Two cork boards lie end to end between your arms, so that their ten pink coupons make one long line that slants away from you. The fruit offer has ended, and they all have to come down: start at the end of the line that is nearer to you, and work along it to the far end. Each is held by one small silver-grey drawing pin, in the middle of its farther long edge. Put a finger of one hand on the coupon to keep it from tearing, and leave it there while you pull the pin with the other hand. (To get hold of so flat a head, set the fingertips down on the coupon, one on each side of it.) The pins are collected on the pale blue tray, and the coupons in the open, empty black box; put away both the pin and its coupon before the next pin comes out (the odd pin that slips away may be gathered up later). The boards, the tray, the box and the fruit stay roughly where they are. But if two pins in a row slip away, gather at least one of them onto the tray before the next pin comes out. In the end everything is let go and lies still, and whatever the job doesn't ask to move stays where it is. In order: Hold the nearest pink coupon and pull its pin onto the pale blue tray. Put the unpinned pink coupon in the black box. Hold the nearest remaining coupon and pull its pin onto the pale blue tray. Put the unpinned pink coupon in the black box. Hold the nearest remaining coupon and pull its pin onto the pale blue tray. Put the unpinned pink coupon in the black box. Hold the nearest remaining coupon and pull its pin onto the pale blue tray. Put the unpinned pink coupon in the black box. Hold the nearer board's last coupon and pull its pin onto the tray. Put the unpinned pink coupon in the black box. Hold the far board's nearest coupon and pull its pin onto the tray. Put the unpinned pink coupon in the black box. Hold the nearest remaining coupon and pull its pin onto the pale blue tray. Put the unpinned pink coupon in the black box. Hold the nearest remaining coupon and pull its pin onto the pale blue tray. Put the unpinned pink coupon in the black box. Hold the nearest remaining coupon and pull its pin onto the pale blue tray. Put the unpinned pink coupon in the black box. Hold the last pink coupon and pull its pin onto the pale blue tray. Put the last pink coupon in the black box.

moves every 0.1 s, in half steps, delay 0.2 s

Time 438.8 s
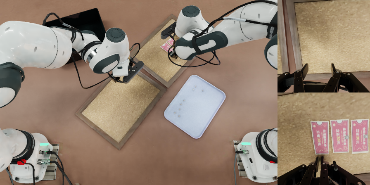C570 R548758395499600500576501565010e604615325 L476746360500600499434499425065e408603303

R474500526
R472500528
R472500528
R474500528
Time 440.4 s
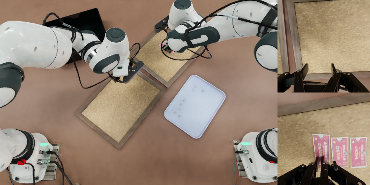C570 R540756404499600501576500565024e601621328 L476746360500600499434499425065e407603303

R444468560498500498529
R438484568496500498516
R442500566
R448510564
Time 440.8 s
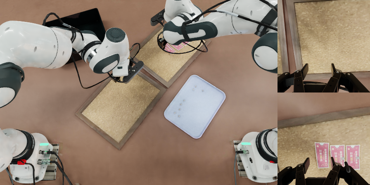C570 R534749411500600501576499565065e599624330 L476746360500600499434499425065e407603303

R460512552
R472508540
R484500526
R492494516
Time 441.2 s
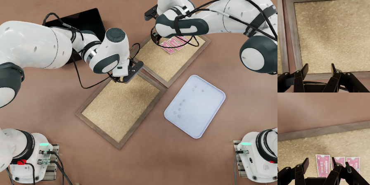C570 R528750417500600500576500565066e596631333 L476746360500600499434499425065e407603303

R496490510
R500490506
R500490506
R500494506
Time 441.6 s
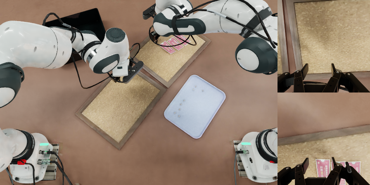C570 R526751419500600500576500564066e595634334 L476746360500600499434499425065e407603303

R500498504
hold
hold
hold
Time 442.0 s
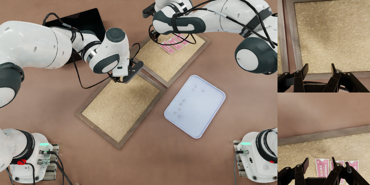C570 R527750420501600500577500564066e595635334 L476746360500600499434499425065e407603303

hold
hold
hold
hold
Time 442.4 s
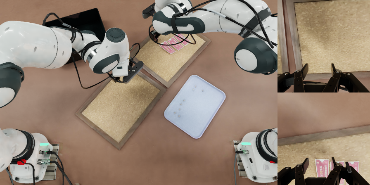C570 R526750420500600499576500565066e595635334 L476746360500600499434499425065e407603303

R502512500500504500460
R506526502500506500460
R506538502502508500460
R506546504502510500462
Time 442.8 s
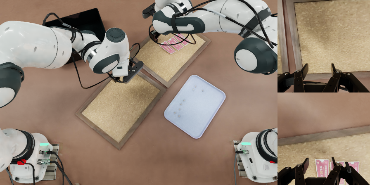C570 R527751420500600499576500564049e594636335 L476746360500600499434499425065e407603303

R502542504502510502477
R498534504502508502486
R496520506504508502500
R494510506504506502500
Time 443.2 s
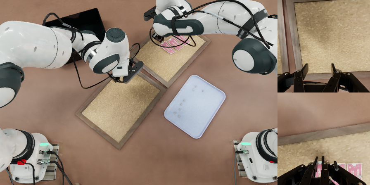C570 R528756420501600498577500563012e594638335 L476746360500600499434499425065e407603303

R494504506504506502500
R494502506504506502500
R494502504504506502500
R494502504502506500500
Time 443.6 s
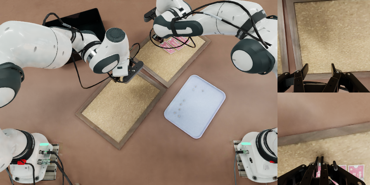C570 R528758420501600498578501563010e594639336 L476746360500600499434499425065e407603303

R496504502
R498504502
hold
hold
